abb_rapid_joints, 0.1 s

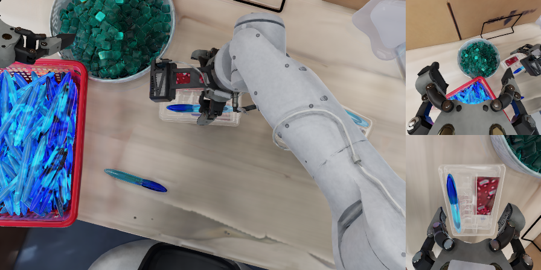R joints -21 -95 4 -36 -52 -53 38, 449 82 43, -8 34 -94, 97 23 0, 120. L joints 83 -85 -117 -116 60 -35 -70, 455 340 232, 77 -24 -59, -28 -96 3, 121. Camera 232 22 926, 15 4 -99, 26 -97 0
T_ROB_R: MoveAbsJ [-20.9,-94.8,4.4,-36.0,-52.0,-53.5,38.2], vmax, fine, tool0;
T_ROB_R: g_MoveTo 120.1;
T_ROB_L: MoveAbsJ [83.2,-85.2,-116.9,-116.1,60.3,-35.0,-70.2], vmax, fine, tool0;
T_ROB_L: g_MoveTo 120.6;

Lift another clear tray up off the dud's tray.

T_ROB_R: MoveAbsJ [-20.8,-95.3,3.5,-35.2,-52.2,-53.2,37.5], vmax, fine, tool0;
T_ROB_R: g_MoveTo 120.6;
